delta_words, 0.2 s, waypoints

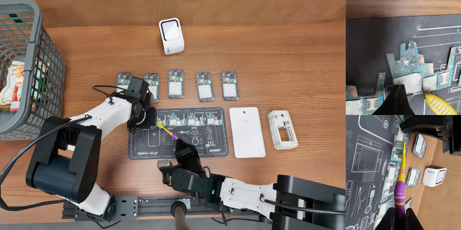R 25 710 140, -32 45 83, -23 -89 39, 11. L -85 764 223, 28 96 5, 96 -28 1, 0. Camera 783, 0 95 32, 100 0 0

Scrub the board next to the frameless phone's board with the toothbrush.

R left 5 down 3 away 15 tipnear 1 cw 1 tipleft 1 close 11 L down 3 away 3 ccw 1
